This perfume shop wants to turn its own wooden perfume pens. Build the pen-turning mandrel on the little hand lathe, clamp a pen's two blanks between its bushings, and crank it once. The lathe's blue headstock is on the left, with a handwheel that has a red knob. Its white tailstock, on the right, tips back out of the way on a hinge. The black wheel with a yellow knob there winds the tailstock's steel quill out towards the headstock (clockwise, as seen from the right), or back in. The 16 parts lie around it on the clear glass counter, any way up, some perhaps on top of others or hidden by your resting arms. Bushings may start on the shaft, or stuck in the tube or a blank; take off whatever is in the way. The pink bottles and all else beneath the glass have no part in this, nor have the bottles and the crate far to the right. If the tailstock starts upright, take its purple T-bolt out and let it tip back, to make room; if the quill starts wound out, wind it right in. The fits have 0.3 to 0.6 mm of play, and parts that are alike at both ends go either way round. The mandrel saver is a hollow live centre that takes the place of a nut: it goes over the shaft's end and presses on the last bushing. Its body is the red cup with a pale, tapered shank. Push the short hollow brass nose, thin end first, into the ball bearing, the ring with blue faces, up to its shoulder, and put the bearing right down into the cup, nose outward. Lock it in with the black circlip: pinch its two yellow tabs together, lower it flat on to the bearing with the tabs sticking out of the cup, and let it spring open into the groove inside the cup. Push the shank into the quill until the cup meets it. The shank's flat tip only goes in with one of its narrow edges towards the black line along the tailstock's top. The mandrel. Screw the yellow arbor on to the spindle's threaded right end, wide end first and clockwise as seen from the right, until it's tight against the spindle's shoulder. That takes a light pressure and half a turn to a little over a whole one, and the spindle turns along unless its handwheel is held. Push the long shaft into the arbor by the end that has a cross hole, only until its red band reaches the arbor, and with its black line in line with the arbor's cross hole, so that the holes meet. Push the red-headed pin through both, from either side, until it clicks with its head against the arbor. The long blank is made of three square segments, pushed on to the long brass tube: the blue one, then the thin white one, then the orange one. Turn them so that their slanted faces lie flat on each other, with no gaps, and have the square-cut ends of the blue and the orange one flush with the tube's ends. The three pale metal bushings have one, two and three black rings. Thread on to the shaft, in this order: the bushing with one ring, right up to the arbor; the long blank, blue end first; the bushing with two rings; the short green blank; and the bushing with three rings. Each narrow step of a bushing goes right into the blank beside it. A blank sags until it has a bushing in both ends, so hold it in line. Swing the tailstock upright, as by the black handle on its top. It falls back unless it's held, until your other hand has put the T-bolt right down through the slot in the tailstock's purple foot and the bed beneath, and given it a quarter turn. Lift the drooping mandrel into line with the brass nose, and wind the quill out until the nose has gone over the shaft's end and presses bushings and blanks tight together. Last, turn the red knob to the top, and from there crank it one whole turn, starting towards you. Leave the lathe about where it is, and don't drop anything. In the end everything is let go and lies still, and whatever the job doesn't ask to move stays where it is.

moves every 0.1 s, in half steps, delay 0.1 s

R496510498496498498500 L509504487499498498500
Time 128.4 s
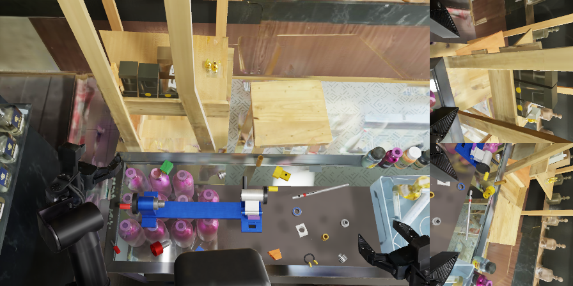C567 R613773305473559577594498534103e575753195 L420774362523557578596498473104e431768244

R493518497492494495500 L516508476496496498500
R487532494487490494487 L532516456493494497494
R483540492483488492487e541462472 L540518444492492495494
R475556487479484489476e554452469 L558526423490490492489
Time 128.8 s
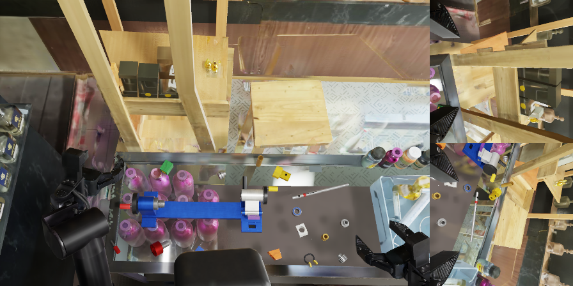C567 R612777305472564572592497538099e579751193 L424775356521559578597496477102e434769240

R471568480473480487482 L564530410490488492492e548498415
R467578481469478484473 L574534399489488490489e559492402
R463582483466476484480 L572538393486488490492
R463578483469476484473 L568534405486488490490
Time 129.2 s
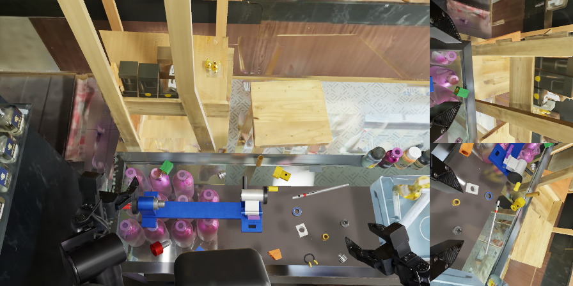C567 R607790302472579555586496550071e590743191 L436780340517563576599490486090e442768225

R466572484472478485482 L547528414488490496493
R472562485475482490480 L529524430490492499493
R474550488479484492487 L520524442490496499500
R483536492486490492488 L522522453489502502495
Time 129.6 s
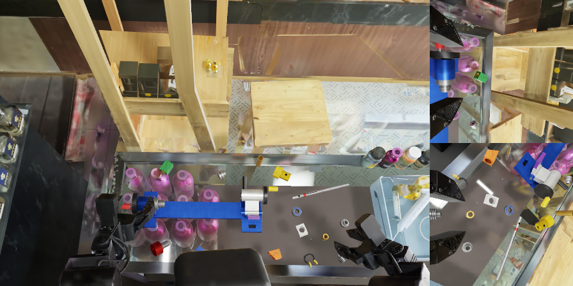C567 R601803299474590535578499562046e601738195 L446785325516567572599485493081e443763208

R488526496490492495493 L523520457490506504500
R493514497493496497500 L524520463489514505495
R498506501 L519522467488518507500e449496501
L517516478490524511495e425498512
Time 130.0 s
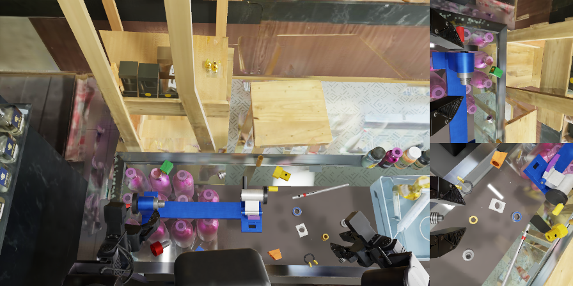C567 R600808298475593528576500566037e605737199 L450789318517572567599486490077e441761203

L503520479488526515500
L502524480486534518495
L498528482481540522500
L494532483476552529494e300444647
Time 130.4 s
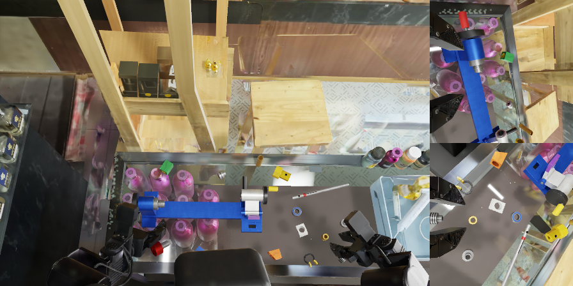C567 R599808298475593528575500566037e605737199 L457793312526579556595491469071e419758210

L494536480474564533495e305422682
L489538479472570539493e330404699
L478536488477564538495e388404686
L489526497485550528495
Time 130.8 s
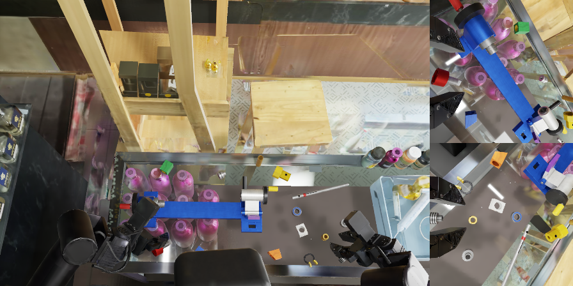C567 R599808298475593528575500566037e605737199 L459801305528591529576498434065e391747237

L496516500489540521500
L501510502492530514500e486452587
L497506507496522512500e492458566
L495502508499510506500
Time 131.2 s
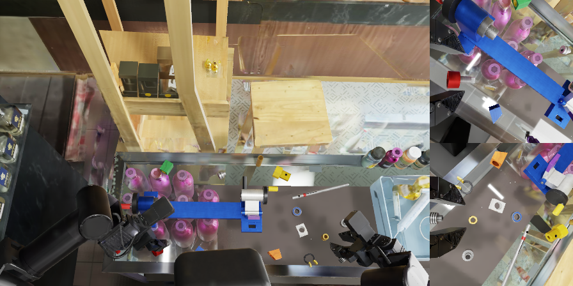C567 R599808298475593528575500566037e605737199 L460805303523596515557499418061e385737258

L496498509
L498498504
hold
hold
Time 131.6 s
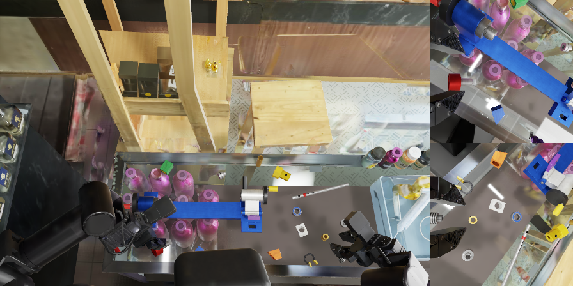C567 R599808298475593528575500566037e606737199 L459805304521597513554500416061e385735262

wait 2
R498508504498498497500 L497510495496500505500
R495516510493496493500 L495518489495500510500
R489526521488494489500 L498528482489502516500
R488534529485494484500 L495536477487502520500e524492561
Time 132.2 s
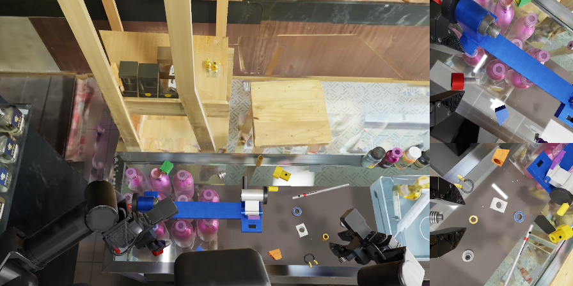C567 R599811300479595524575500566037e608737204 L458808301516598510553500415061e387736265

R485536528486492485500 L492544479485502526500
R484534527488492489500 L490546476485502528500
R488540519494496494500 L494544480488502522500
R488542515 L496540486491502515500e526488545
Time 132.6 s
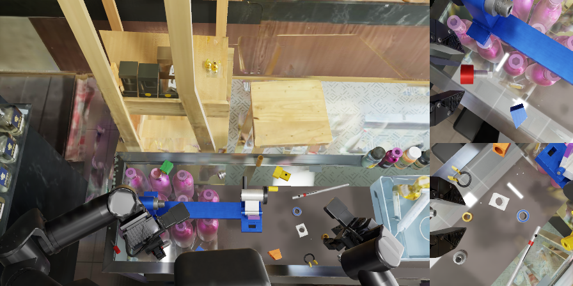C567 R598818304488598515572499569037e614738217 L457816295499600499553500415061e393736276

R490540506 L497540492494500509500e514488529
R492532505 L495540503
R494528506 L498536501
R493526504 L499534491
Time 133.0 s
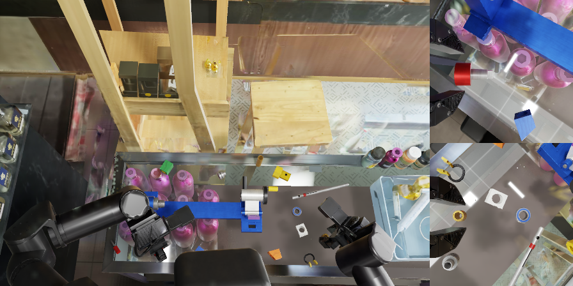C567 R596825306488598514572499569037e613741220 L456825295493600496552500415061e396735280

R495514503 L500528493e499490510
R496504500 L500526493e498482515
L493512504
L496502505
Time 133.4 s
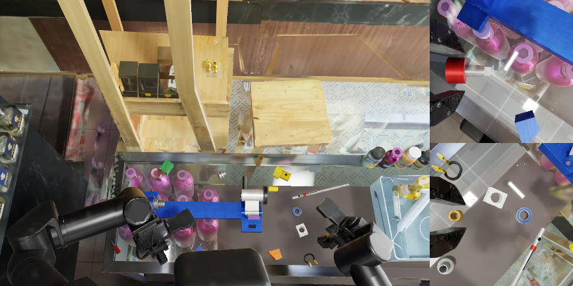C567 R596828306488598514572499569037e612743220 L456830293493600495552499415061e397735281

R498500501500500500464 L498500501500500500460
R498500501500500500464 L498500501500500500460
R497500499500500500473 L498500501500500500460
R497500499500500500482 L499500498500500500460
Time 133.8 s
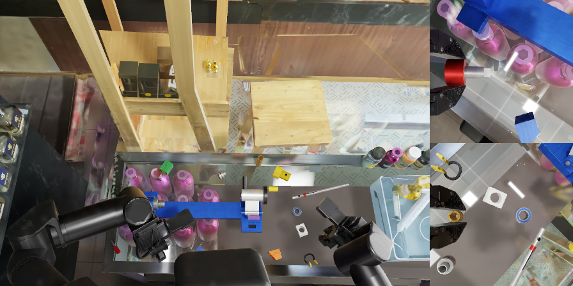C567 R596828306488598514572499569019e612743220 L456830294493600495552500415043e397735281

R497500499500500500481 L499500498500500500460
R497500499500500500481 L497500499500500500460
hold
hold
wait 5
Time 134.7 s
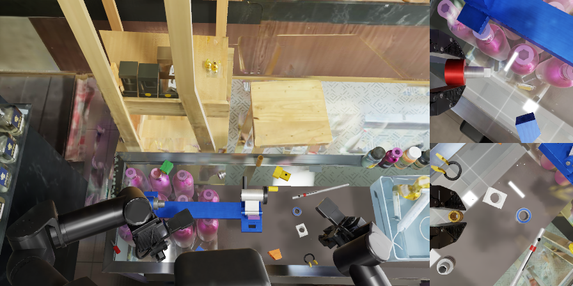C567 R596828306488598514572499569019e612743221 L455830294493600495552500415043e396734281

R500486500 L502486499
R500470500 L502472499
R502460503 L502462506
R500458504 L503458508e492464521
R490470514 L512466511504506500490e499464529
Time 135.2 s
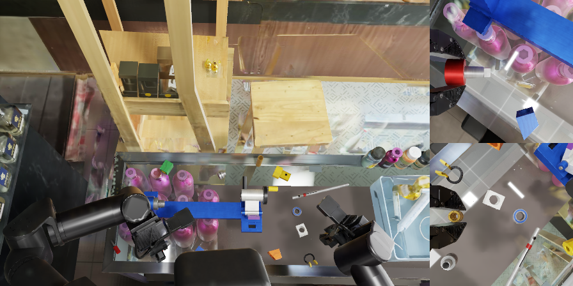C567 R595822306488598514572499569019e613741221 L456825293493600494552499415043e396732282

R482482523 L520472520508512497490
R463492540497498499490 L541476524507518493490
R453494553 L555478524506522491490
R439494569499498498490 L573474534510528489490e543484549
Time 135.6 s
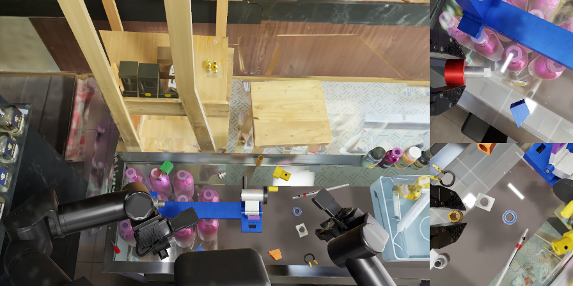C567 R590820311488599512572500569019e614742229 L461820296495600498544501410043e398728288

R434494575 L585470537511534488490e549476555
R438492570499498498490 L598462547515540486490
R448492561 L609460549515544486490
R465498546 L621456549515548483490
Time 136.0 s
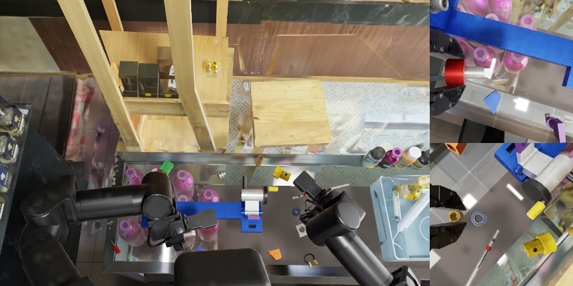C567 R578819323490599510572500569019e610746246 L477815303504600506521505402043e407725297

R474504530 L625454549516550480490e560450554
R490514514 L620454545514548482490e554426556
R497522507 L605456550518546487490
R501518502e481518493 L592460544516540488490
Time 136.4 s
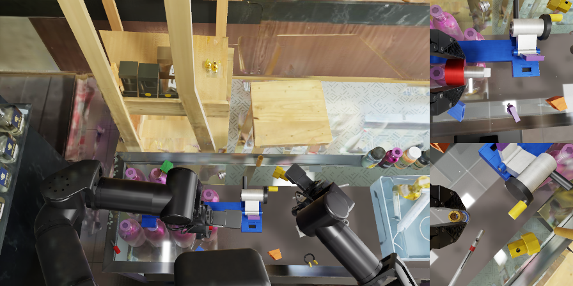C567 R574821328490599511572500570019e607748253 L501807312520597511490513401043e418717306

R502508499e486514492 L582466536512536490490
R498504497 L564474531511528491490
L554478530510522494490
L537486521507516496490
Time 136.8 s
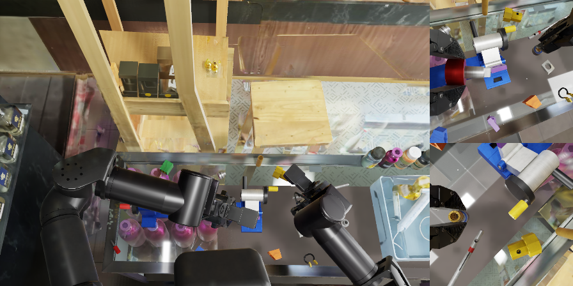C567 R574822328490599511572500570019e605750252 L517801319531594513469522408043e425707311

L531488516505514497490
L515494509503506498490
L506496506
hold
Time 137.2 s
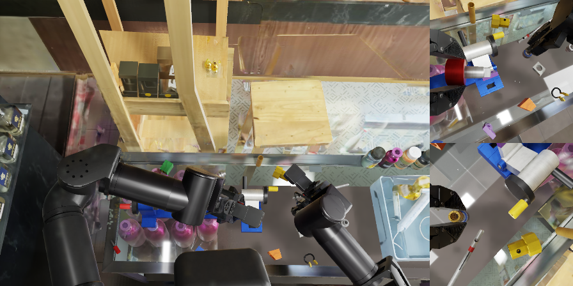C567 R574822328490599511572500570019e605750252 L521799321533593513463526411043e427704312

hold
hold
R503504501
R504506500
R504506500501500502490
